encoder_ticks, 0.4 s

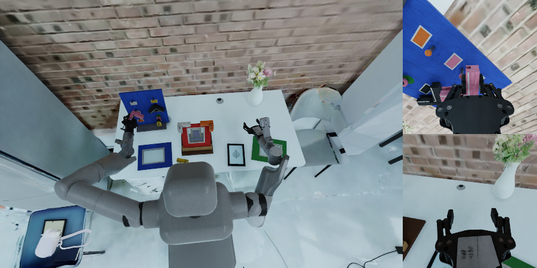R joints -5 14 32 -124 3 49 44, 465 -343 220, 94 21 -28, 22 -98 1, 70. L joints -92 66 128 -99 127 1 -43, 591 359 179, 99 4 -14, 7 71 70, 22. Camera -121 -28 1220, 47 -2 -88, -7 -100 -1
1996,2205,2411,633,2083,2604,2550,70,1001,2800,3502,920,3493,2057,1559,22

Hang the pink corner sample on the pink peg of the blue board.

1996,2205,2411,633,2083,2604,2550,70,1018,2800,3483,925,3496,2051,1563,0
